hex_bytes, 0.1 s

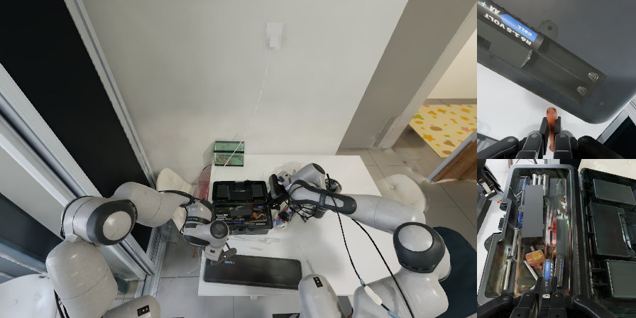R 157 996 614, -57 82 -2, -3 0 100, 13. L -102 1130 454, -12 97 20, -87 0 -49, 11. Camera 1146, 1 73 69, 100 -2 0

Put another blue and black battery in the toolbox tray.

7E07FF871800800800FF67FC8007F2800800800B5D
